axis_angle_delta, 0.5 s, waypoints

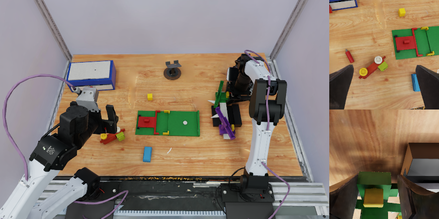R 444 -289 24, -1 1 -100, -100 1 1, 54. L 206 233 257, 87 -18 -46, -16 -98 7, 90. Camera -196 -4 958, 52 2 -85, 1 -100 -2

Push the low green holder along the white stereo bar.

right position: -0.9 0.0 1.1; rotation: -0.06 -0.25 0.97 0.5; gripper: 5.4
left position: 0.0 0.0 0.0; rotation: -0.46 -0.70 -0.55 0.1
